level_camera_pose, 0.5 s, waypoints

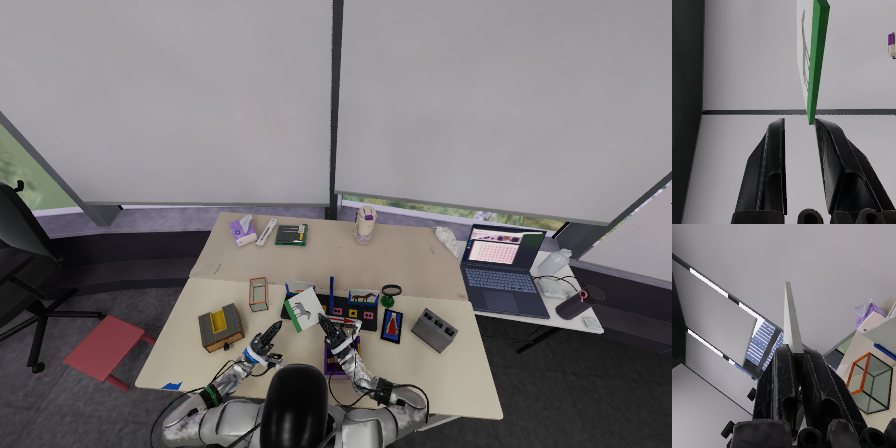R -21 793 340, -59 -36 73, 18 81 55, 5. L -152 815 322, 63 -50 60, 10 81 57, 19. Camera 1019, 2 74 67, 100 -3 0
R495698335441464573518581555005 L462704330563450560510581557019

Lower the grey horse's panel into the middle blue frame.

R502697345461505592579553530000 L462704331562450561510582557019
